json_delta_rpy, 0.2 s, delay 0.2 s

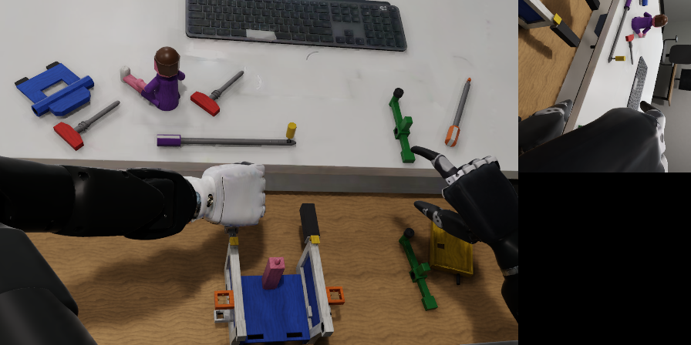R 443 -121 111, 60 60 -53, 42 32 85, 77, tips -22 73 170, -24 161 175, -27 102 120, -46 104 116, -64 103 111. L 446 123 9, 51 2 -86, 9 -100 3, 29, tips -6 90 165, -5 140 175, 7 99 121, 26 105 118, 44 109 116. Camera 8 192 713, 57 -13 -81, -2 -99 14

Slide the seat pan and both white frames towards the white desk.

{"right": {"grip": 0.86}, "left": {"grip": 0.39}}
